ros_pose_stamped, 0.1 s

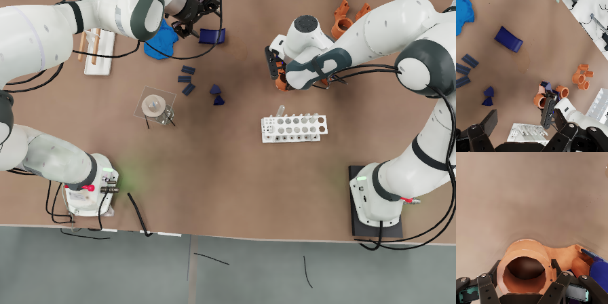R 415 -203 23, 1 -1 -100, 98 21 1, 78. L 428 91 336, 22 -45 -86, 43 -75 50, 88. Camera -185 8 1154, 25 1 -97, 3 -100 -1
right_pose: {position: {x: 0.4154, y: -0.2026, z: 0.0235}, orientation: {x: 0.627, y: 0.779, z: 0.002, w: 0.007}}
right_gripper: {position: 0.0785}
left_pose: {position: {x: 0.4280, y: 0.0909, z: 0.3358}, orientation: {x: 0.933, y: 0.247, z: 0.053, w: 0.255}}
left_gripper: {position: 0.0884}

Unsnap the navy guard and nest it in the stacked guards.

right_pose: {position: {x: 0.4150, y: -0.2028, z: 0.0345}, orientation: {x: 0.626, y: 0.779, z: 0.002, w: 0.008}}
right_gripper: {position: 0.0387}
left_pose: {position: {x: 0.4279, y: 0.0911, z: 0.3356}, orientation: {x: 0.933, y: 0.247, z: 0.053, w: 0.255}}
left_gripper: {position: 0.0882}
